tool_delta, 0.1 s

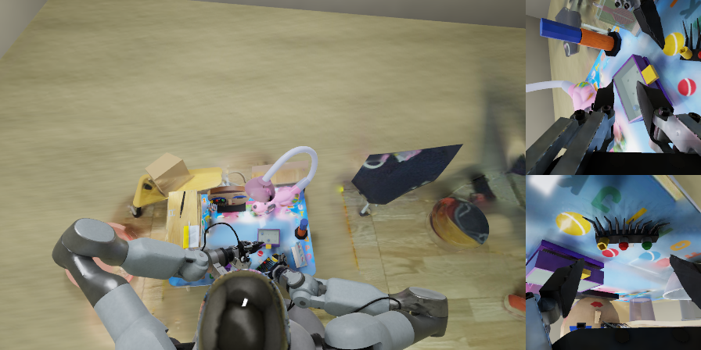R -8 1249 258, -42 79 45, -73 0 -69, 82. L -26 1183 314, 74 54 39, -33 81 -49, 22. Camera 1288, -1 88 47, 100 1 0

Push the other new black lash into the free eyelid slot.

R512501516500501500500 L500500500500500500501
